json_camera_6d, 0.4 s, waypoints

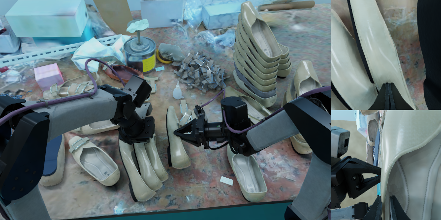R 41 75 738, -95 8 30, 29 60 75, 7. L -59 95 748, 30 50 81, 95 -10 -29, 0. Camera 728, 0 -64 -77
{"right": {"position": [0.041, 0.075, 0.738], "rotation": [0.118, -0.798, 0.591, 0.290, 0.597, 0.748], "gripper": 0.007}, "left": {"position": [-0.059, 0.095, 0.748], "rotation": [0.060, -0.858, 0.510, 0.953, -0.104, -0.286], "gripper": 0.000}}

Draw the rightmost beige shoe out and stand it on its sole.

{"right": {"position": [0.045, 0.076, 0.737], "rotation": [0.126, -0.804, 0.581, 0.310, 0.589, 0.747], "gripper": 0.000}, "left": {"position": [-0.061, 0.099, 0.755], "rotation": [0.058, -0.856, 0.513, 0.959, -0.096, -0.267], "gripper": 0.000}}
